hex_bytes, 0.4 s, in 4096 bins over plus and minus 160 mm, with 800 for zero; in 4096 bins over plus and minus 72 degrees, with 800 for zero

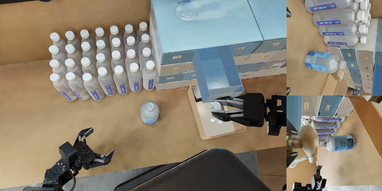R 226 571 169, -84 50 20, -29 -10 -95, 30. L -137 724 100, 65 36 67, 73 -9 -67, 107. Camera 844, 0 94 34, 100 0 0

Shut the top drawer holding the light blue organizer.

7886F282882780F8D3FFF7F78148E07AA812828000
